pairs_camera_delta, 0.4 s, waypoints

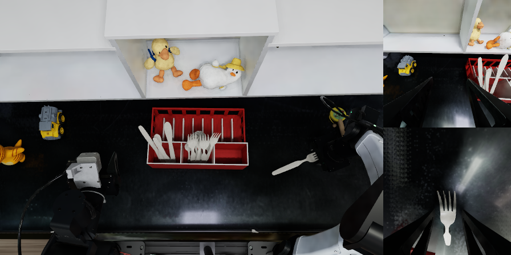R 389 91 833, -9 27 96, 34 91 -22, 45. L -224 74 666, 1 -76 65, 100 -1 -2, 59. Camera 848, -2 -27 -96

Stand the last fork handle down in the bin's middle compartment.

R: position x=-6 y=+9 z=+5 rotation rx=-1.6 ry=+0.2 rz=-1.1 grip=-11 | L: position x=+0 y=+0 z=+0 grip=+1
